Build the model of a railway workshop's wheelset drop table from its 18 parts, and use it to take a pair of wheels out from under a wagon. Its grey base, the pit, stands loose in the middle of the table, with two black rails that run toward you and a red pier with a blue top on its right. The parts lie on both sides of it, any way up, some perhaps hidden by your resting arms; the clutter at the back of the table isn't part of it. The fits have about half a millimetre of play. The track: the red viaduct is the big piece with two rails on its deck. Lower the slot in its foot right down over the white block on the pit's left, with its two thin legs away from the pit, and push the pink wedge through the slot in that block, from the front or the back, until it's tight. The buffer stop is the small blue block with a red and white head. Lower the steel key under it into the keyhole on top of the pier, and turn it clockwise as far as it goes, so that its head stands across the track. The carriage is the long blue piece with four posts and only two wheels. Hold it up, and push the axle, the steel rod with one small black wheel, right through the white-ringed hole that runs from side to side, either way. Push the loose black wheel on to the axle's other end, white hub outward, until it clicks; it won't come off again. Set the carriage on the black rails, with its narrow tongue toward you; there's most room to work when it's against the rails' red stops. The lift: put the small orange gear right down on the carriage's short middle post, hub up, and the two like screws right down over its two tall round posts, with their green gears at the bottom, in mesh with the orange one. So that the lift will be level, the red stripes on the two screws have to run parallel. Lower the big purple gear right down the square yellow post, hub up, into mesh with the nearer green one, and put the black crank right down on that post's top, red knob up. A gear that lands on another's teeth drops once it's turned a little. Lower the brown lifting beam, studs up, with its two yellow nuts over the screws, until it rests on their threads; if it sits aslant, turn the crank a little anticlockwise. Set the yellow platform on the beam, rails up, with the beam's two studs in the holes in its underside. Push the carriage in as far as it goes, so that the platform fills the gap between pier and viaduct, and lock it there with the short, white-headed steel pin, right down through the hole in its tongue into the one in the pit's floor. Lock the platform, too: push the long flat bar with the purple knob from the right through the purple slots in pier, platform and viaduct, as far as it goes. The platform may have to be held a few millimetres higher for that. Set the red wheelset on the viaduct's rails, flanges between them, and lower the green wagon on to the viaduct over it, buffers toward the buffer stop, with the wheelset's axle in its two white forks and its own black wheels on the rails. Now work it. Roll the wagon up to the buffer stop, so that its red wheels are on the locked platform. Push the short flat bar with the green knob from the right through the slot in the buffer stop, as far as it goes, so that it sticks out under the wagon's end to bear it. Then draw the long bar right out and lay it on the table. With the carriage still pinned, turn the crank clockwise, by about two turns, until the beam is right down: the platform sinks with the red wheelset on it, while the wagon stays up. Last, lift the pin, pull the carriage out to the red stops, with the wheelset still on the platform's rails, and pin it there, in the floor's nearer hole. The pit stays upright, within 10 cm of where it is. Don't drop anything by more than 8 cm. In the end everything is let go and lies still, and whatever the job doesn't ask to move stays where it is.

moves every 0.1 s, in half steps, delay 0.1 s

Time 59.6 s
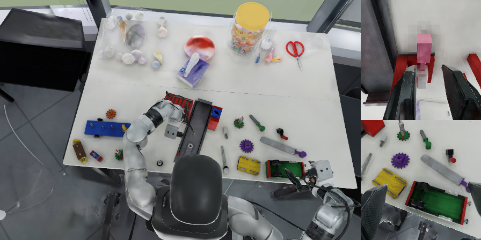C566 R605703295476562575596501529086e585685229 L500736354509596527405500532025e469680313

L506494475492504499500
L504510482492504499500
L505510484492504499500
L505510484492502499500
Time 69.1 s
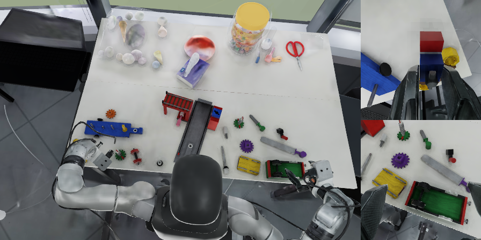C566 R605703295476562575596501529086e585685229 L415734311480597516441501419020e433662270

L505494506
L505494506
L503496506
hold
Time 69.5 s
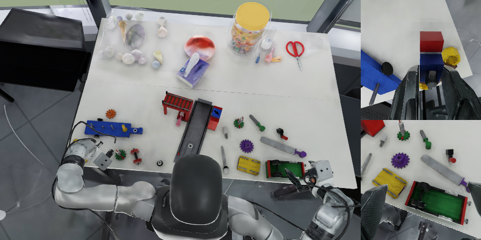C566 R605703295476562575596501529086e585685229 L415733312480597517441502419020e433662270

hold
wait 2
L503482516500500498490
L507464531500500496490
L515438557501502492490
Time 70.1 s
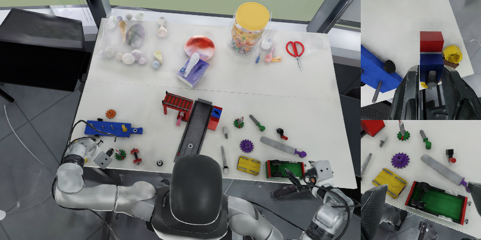C566 R605703295476562575596501529086e585685229 L416732314481597517441502419020e433662271

L523422572503502488490
L531412579508502483490
L535412579512502483490
L545414576516502480490
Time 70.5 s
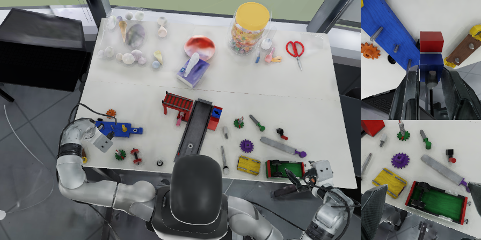C566 R605703295476562575596501529086e585685229 L420719327488597520440509420020e433665277

L551414578520504478490
L559418575524504476490
L565420574528504473490
L570430566532504473490
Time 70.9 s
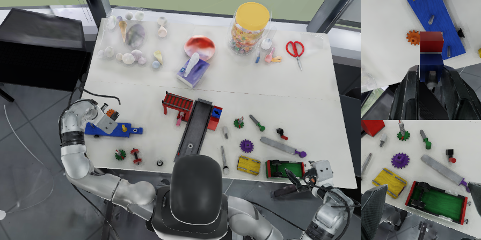C566 R605703295476562575596501529086e585685229 L430705341501595532440526424020e435666285

L574436563533504471490
L577446553536504473490
L583452549538506472490
L561468531526506482490
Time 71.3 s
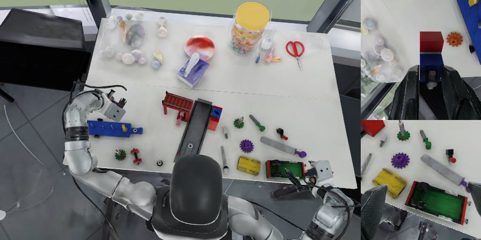C566 R605703295476562575596501529086e585685229 L442695351515586550446549432020e436666288

L561474527526506482490
L567472528532506479490
L581474527538508476490
L583474525540508476490
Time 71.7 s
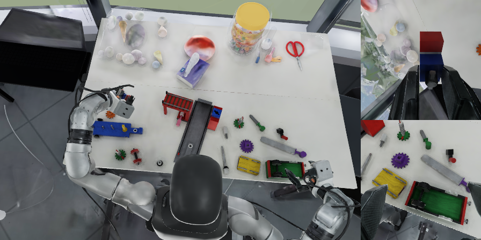C566 R605703295476562575596501529086e585685229 L452692357526574563451566443020e435666285

L582478521542508476490
L580480517542506476490
L580484513542506478490
L577486511542506478490
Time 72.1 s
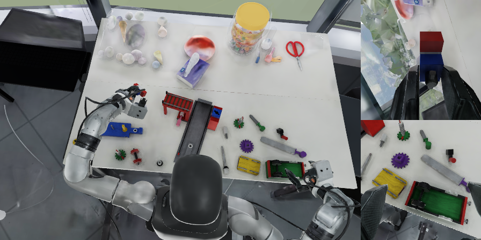C566 R605703295476562575596501529086e585685229 L466690360538553576460583462020e434667283

L573492507542506480490
L573494503542506480490
L574496501544508480490
L574494499544508480490
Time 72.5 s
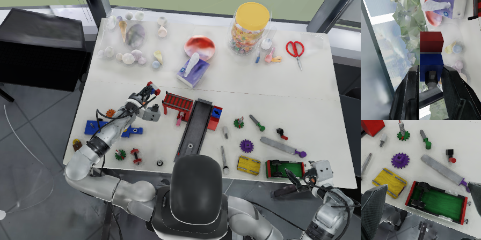C566 R605703295476562575596501529086e585685229 L479691362546529584472594483020e434670284

L572496495544508480490
L570494494547506482490
L567496490547506482490
L567494488549506481490
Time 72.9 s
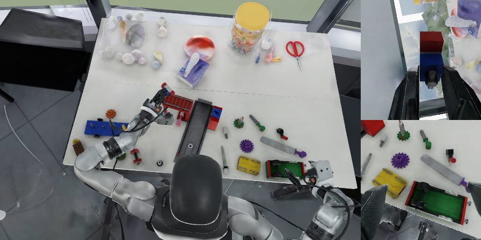C566 R605703295476562575596501529086e585685229 L492694362551503586485599506020e437679291

L567496486549508481490
L565498486549506481490
L559502483547506484490
L552502481541506486490
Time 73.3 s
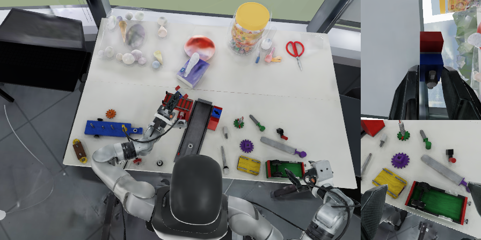C566 R605703295476562575596501529086e585685229 L504696361553476581498596529020e444692297

L543498482535506489490
L525492488524504494490
L523494486520504494490
L525494484520504494490
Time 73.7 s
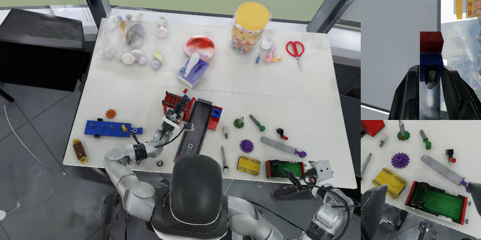C566 R605703295476562575596501529086e585685229 L510698360552461576504590544020e451700299

L529496483518506494490
L525494484518506494490
L525494484516506495490
L525494484516506495490
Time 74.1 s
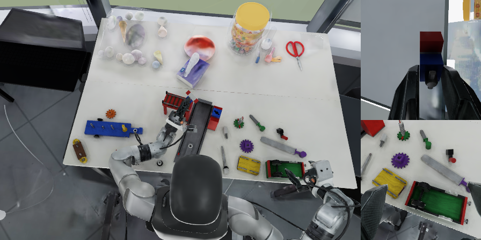C566 R605703295476562575596501529086e585685229 L513699359551454573507586550020e455703299

L525494484516506495490
L523494484514506495490
L519492486510506497490
L513490487508506499490
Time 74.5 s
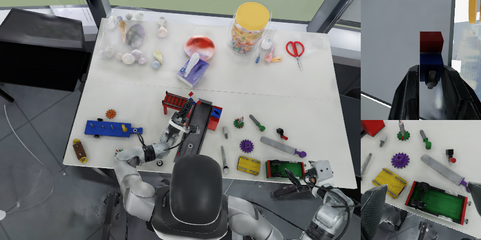C566 R605703295476562575596501529086e585685229 L515700358551449570509584554020e458705299

L513488487506506499490
L513486487506506497490
L513488487506506497490
L513486489506506497490
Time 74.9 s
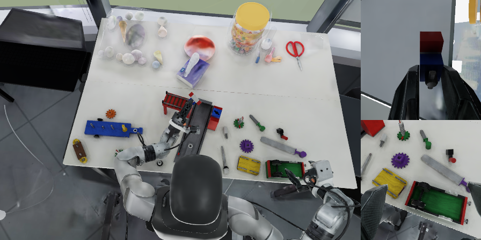C566 R605703295476562575596501529086e585685229 L516700358551449569509583555020e458705299

L511488489506504497490
L507492493
L504494496
hold
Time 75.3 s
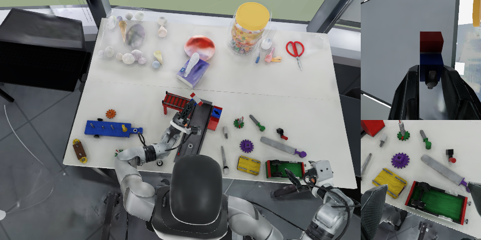C566 R605703295476562575596501529086e585685229 L517699357552447567511582556020e458705299

hold
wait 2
R483500512499496508460
R466500523499494516460
R445500537501490528466
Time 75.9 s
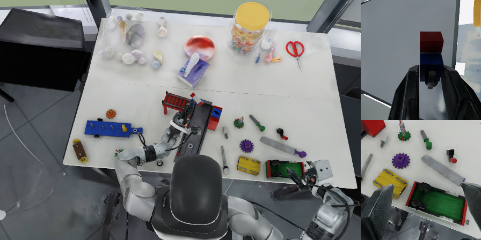C566 R603702296475561575595503530063e585685230 L517698357552447567511582557020e458705299

R434502544499490534484
R441502538499490528494
R439504538497490530500
R436504542497490532500
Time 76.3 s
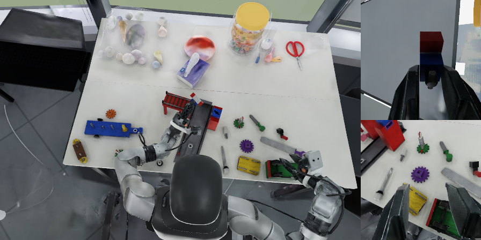C566 R594702303461556573592518535038e588686235 L517698357552447567511582557020e458705299

R441502538497490528500
R439504536497490530500
R435504540497488532500
R441502536497490530500
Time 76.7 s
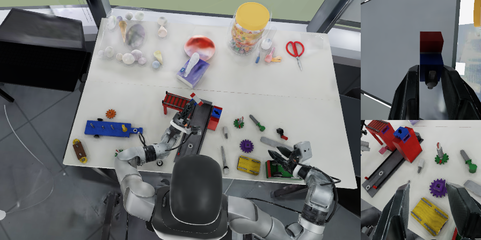C566 R584702311448548571585533540038e590688240 L517698357552447567511582557020e458705299

R441504536495490531500
R435504540497488532500
R443502535497488528500
R441504536495488531500
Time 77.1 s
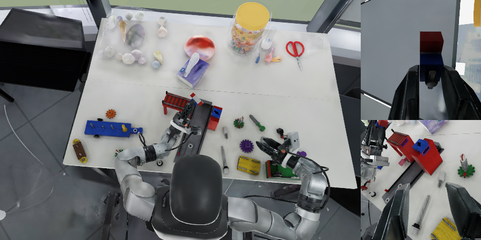C566 R573702318436538567575548545038e591691248 L517698357552447567511582557020e458705299

R437504540495490533500
R443500535499490530500
R441504534497488530500
R435500540497488532500
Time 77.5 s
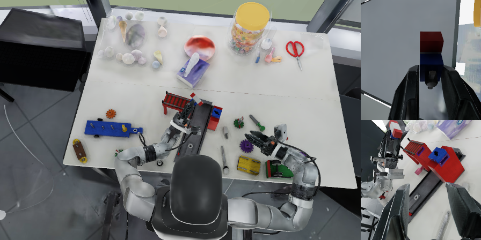C566 R564703325427526563563560548038e590696255 L517698357552447567511582557020e458705299

R441496538499490528500
R441498536499488528500
R437496540499488530500
R443494537501488528500
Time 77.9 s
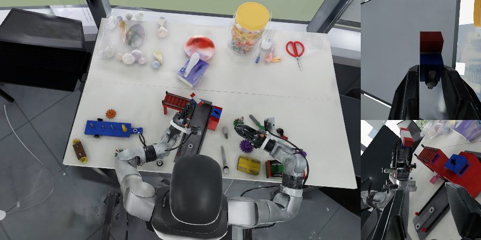C566 R553703332420513558549571551038e587701263 L517698357552447567511582557020e458705299

R441496538501488528500
R438494542501488530500
R443494537502490526500
R447496535500490522500
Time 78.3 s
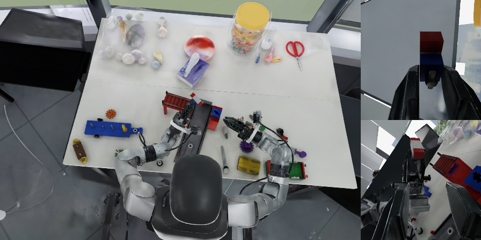C566 R543703339416497553531579553038e582706272 L517698357552447567511582557020e458705299

R447494533502490522500
R449490533502490522500
R458492526503490516500
R464490519505492510500
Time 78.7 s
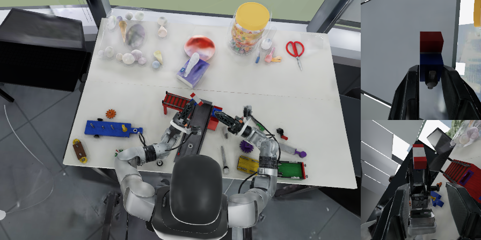C566 R535703345415486550518583553038e576709279 L517698357552447567511582557020e458705299

R467488515505494506500
R469484511504494504500
R473482511504494502500
R473484509504496502500
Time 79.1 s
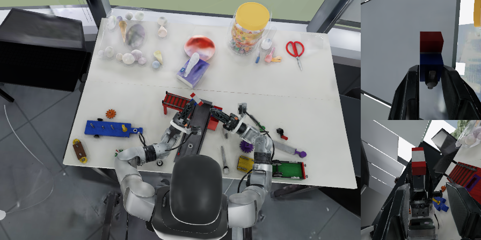C566 R532703348415482549513584553038e573709282 L517698357552447567511582557020e458705299

R473484509504496502500
R473482509506494501500
R476482506506494501500
R480484502506494501500
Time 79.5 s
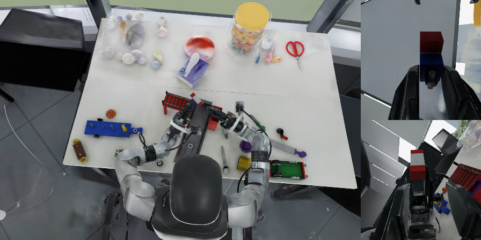C566 R529703349415482549512584552038e572710284 L517698357552447567511582557020e458705299

R484484499506496501500
R484484499506496499500
R484484499506496499500
R486484497506494499500
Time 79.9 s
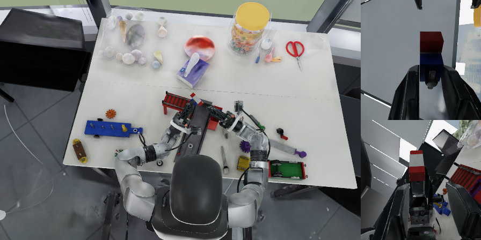C566 R529703350415481549511584553038e571710284 L517698357552447567511582557020e458705299

R488486497506496499500
R492490499
R496494500
hold
